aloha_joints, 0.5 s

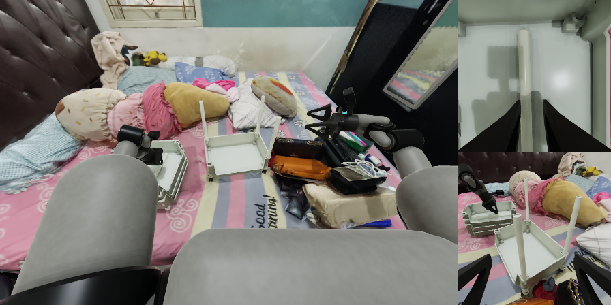R joints 4 45 23 -115 39 20 -74, 533 -226 328, 37 91 -15, 93 -38 -1, 89. L joints -3 36 11 -110 9 83 -31, 514 383 109, 37 -4 -93, -7 -100 2, 24. Torso joints 371. Base. Camera 65 61 644, 69 0 -72, 1 -100 0
[-0.051, 0.633, 0.197, -1.918, 0.156, 1.446, -0.547, 0.27, 0.075, 0.781, 0.398, -2.013, 0.680, 0.357, -1.290, 0.99, 0.371, 0.000, 0.000, 0.000]

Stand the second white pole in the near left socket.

[-0.156, 0.666, 0.070, -1.775, 0.145, 1.496, -0.572, 0.26, 0.075, 0.781, 0.398, -2.013, 0.680, 0.357, -1.290, 0.99, 0.371, 0.000, 0.000, 0.000]
